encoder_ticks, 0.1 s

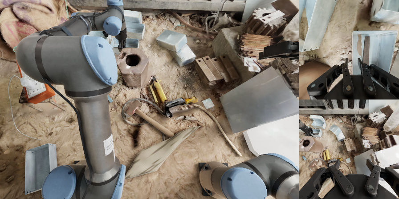R joints -73 -53 -113 -75 82 15, 372 -365 429, 49 1 -87, 0 -100 -1, 87. L joints -89 -135 -69 -70 92 -87, 742 189 44, -7 2 -100, 100 -6 -8, 36. Camera 85 9 754, 40 0 -92, 1 -100 0
1223,1446,758,1192,2982,2213,87,1033,507,1261,1252,3090,1062,36

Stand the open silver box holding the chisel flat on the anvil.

1223,1446,758,1192,2982,2213,87,1033,507,1261,1253,3090,1062,32
